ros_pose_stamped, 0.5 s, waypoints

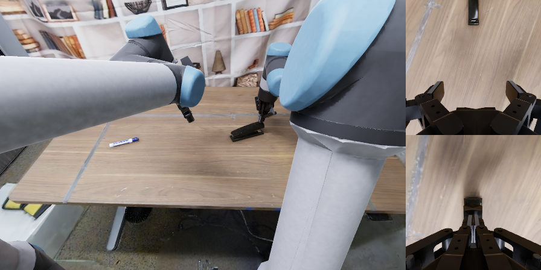R 646 -217 89, -1 -1 -100, -94 -34 1, 1. L 535 85 215, 11 -29 -95, -94 -34 0, 85. Camera 28 17 633, 69 2 -73, 2 -100 -1
right_pose: {position: {x: 0.6458, y: -0.2173, z: 0.0893}, orientation: {x: 0.818, y: -0.576, z: 0.000, w: 0.004}}
right_gripper: {position: 0.0012}
left_pose: {position: {x: 0.5353, y: 0.0848, z: 0.2150}, orientation: {x: 0.808, y: -0.568, z: 0.128, w: 0.088}}
left_gripper: {position: 0.0848}

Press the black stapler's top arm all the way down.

right_pose: {position: {x: 0.6458, y: -0.2173, z: 0.0773}, orientation: {x: 0.818, y: -0.575, z: 0.001, w: 0.004}}
right_gripper: {position: 0.0002}
left_pose: {position: {x: 0.5345, y: 0.0847, z: 0.2158}, orientation: {x: 0.809, y: -0.567, z: 0.128, w: 0.088}}
left_gripper: {position: 0.0850}
